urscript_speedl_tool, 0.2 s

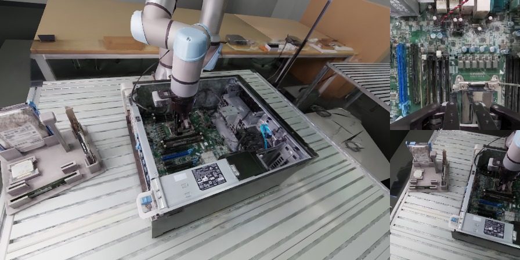R 21 455 411, 1 100 0, -38 0 92, 16. Camera 500, 13 73 67, 98 -18 0

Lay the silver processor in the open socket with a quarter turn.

speedl(in_tool([0.001, -0.002, -0.028, 0.00, 0.00, 0.00]), a=5)
rq_move(209)
